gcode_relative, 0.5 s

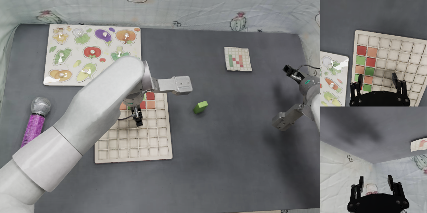R 515 -348 115, 62 -33 -71, 47 88 0, 57. L 431 136 52, 12 -11 -99, -97 -22 -9, 71. Camera 150 184 840, 34 -14 -93, -5 -99 13

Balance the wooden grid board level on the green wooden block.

T1 G91 G1 X-0.1 Y-1.1 Z0.7 A-0.2 B0.1 C0.0 S57.3
T2 G91 G1 X-16.7 Y-1.5 Z-1.2 A3.7 B4.0 C-6.3 S70.6
